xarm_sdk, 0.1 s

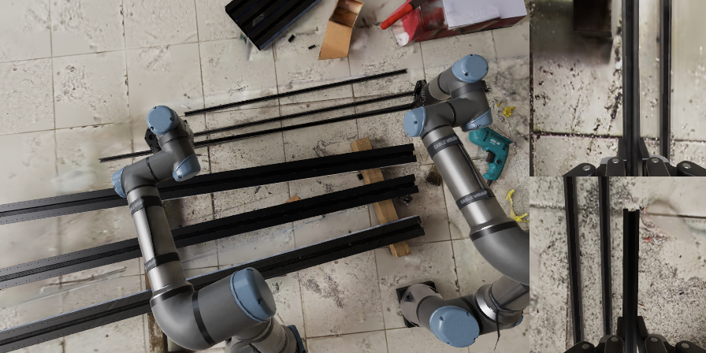R 713 -459 111, 0 1 -100, -100 5 0, 14. L 755 355 120, -1 0 -100, 100 -5 -1, 14. Camera 487 147 1198, 9 -2 -100, -23 -97 0
right.set_servo_cartesian([712.6, -459.1, 110.8, 180.0, 0.5, -92.7])
right.set_gripper_position(135)
left.set_servo_cartesian([755.2, 354.6, 119.7, -179.6, 0.2, 86.9])
left.set_gripper_position(135)

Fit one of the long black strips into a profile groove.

right.set_servo_cartesian([695.2, -443.8, 119.6, 180.0, 0.5, -93.0])
right.set_gripper_position(2)
left.set_servo_cartesian([740.4, 371.0, 129.7, -179.9, 0.0, 87.0])
left.set_gripper_position(0)
